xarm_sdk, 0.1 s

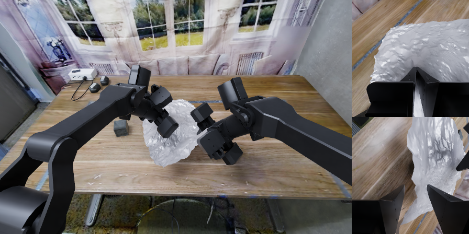R 425 -55 141, 34 42 -84, 61 58 54, 39. L 520 72 141, 46 -46 -76, -79 -61 -11, 0. Camera 111 25 572, 69 2 -73, 1 -100 -1
right.set_servo_cartesian([425.0, -55.1, 141.1, 147.5, -3.2, 135.7])
right.set_gripper_position(390)
left.set_servo_cartesian([520.1, 71.5, 140.7, -172.0, -39.6, -57.4])
left.set_gripper_position(0)

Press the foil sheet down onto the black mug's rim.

right.set_servo_cartesian([424.0, -56.8, 143.2, 147.6, -3.2, 135.8])
right.set_gripper_position(399)
left.set_servo_cartesian([517.7, 73.8, 144.2, -171.9, -39.5, -57.5])
